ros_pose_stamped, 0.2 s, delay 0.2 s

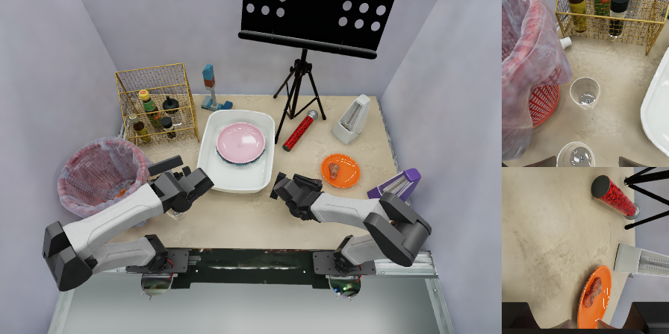R 256 -238 66, 78 -29 -55, 49 -25 83, 31. L 179 238 139, 60 39 -70, 48 -88 -8, 74. Camera -169 -5 954, 49 1 -87, 1 -100 0
right_pose: {position: {x: 0.2564, y: -0.2384, z: 0.0660}, orientation: {x: 0.739, y: 0.478, z: 0.285, w: 0.379}}
right_gripper: {position: 0.0311}
left_pose: {position: {x: 0.1792, y: 0.2383, z: 0.1387}, orientation: {x: -0.897, y: -0.211, z: -0.366, w: 0.133}}
left_gripper: {position: 0.0736}

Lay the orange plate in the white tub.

right_pose: {position: {x: 0.2547, y: -0.2702, z: 0.0568}, orientation: {x: 0.755, y: 0.413, z: 0.284, w: 0.423}}
right_gripper: {position: 0.0310}
left_pose: {position: {x: 0.1512, y: 0.2344, z: 0.1267}, orientation: {x: -0.884, y: -0.265, z: -0.368, w: 0.111}}
left_gripper: {position: 0.0738}
